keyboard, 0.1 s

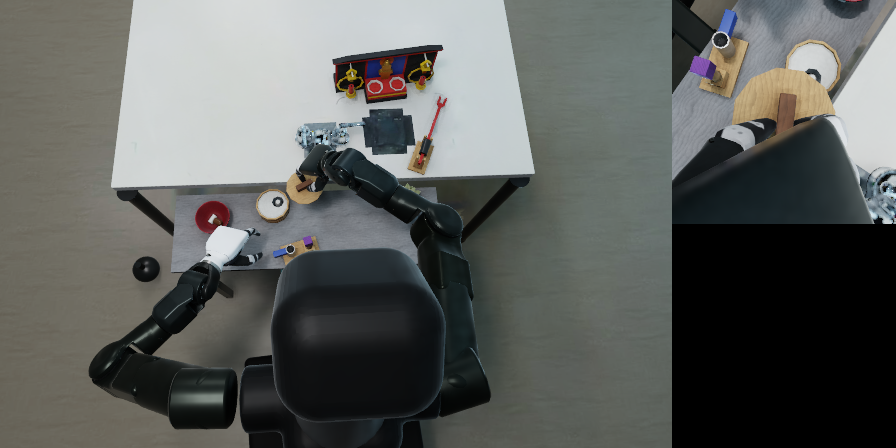R -77 1094 450, -37 91 -20, -58 -6 81, 13, tips -33 68 205, -24 99 199, -28 70 135, -50 80 129, -71 91 124. L -203 1164 312, 57 77 28, -10 -28 96, 43, tips 10 51 215, 6 113 210, 19 64 148, 41 72 143, 64 83 142. Camera 1188, 0 95 30, 100 0 0

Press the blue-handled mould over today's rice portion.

R> x13 L> d6 f1 s4 k1 q3 l3 z7
